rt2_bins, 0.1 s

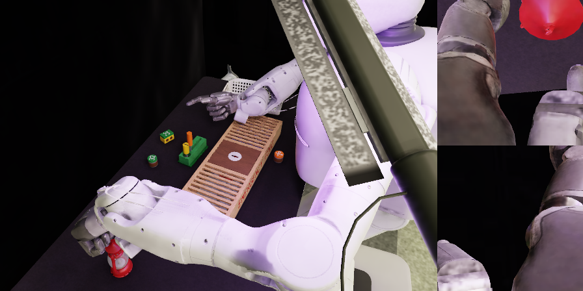R 539 -99 142, 49 87 5, -72 38 58, 94, tips -64 -41 199, -64 -156 198, -26 -77 96, -5 -81 91, 14 -87 80. L 483 468 132, -1 -4 -100, 91 42 -3, 59, tips -49 61 200, -48 130 199, -22 72 103, -2 75 100, 16 82 88. Camera 82 756 804, 30 -69 -66, -91 -40 1

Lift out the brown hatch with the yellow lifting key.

0 128 128 128 128 128 128 0 128 128 128 128 128 128 128 128 128 128 128 128 128 128 128 129 129 130 128 128 128 89 128 128 128 128 128 128 128 128 128 128 128 128 128 128 128
